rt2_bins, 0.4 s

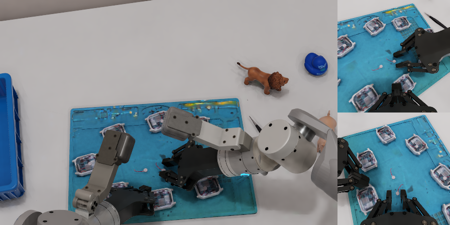R 480 30 26, 25 68 -69, 94 -35 -1, 17. L 438 72 40, 49 -50 -71, -47 -84 26, 0. Camera 126 76 911, 47 -7 -88, -14 -99 0

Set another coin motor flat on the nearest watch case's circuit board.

0 128 130 127 129 126 129 192 128 128 128 128 128 128 255
